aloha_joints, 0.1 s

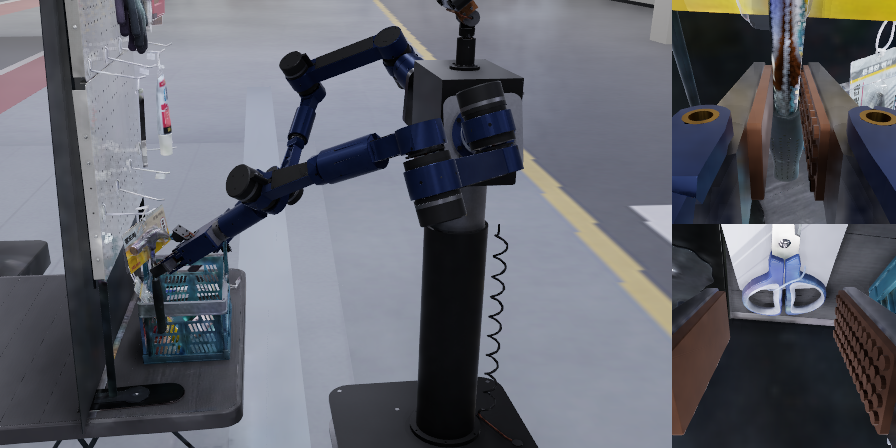R joints -31 64 -79 -166 -47 98, 631 -212 82, 69 8 -72, -13 99 -1, 42. L joints 13 25 -94 118 -15 130, 657 273 282, 71 -41 -57, -41 -90 14, 11. Torso joints 110. Base. Camera 472 1785 919, -11 -93 -34, -99 12 0
[0.234, 0.436, -1.641, 2.061, -0.254, 2.275, 0.15, -0.547, 1.109, -1.387, -2.890, -0.826, 1.711, 0.56, 0.110, 0.000, 0.000, 0.000]

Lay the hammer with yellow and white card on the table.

[0.226, 0.405, -1.694, 2.120, -0.271, 2.209, 0.00, -0.547, 1.109, -1.387, -2.890, -0.826, 1.711, 0.58, 0.110, 0.000, 0.000, 0.000]
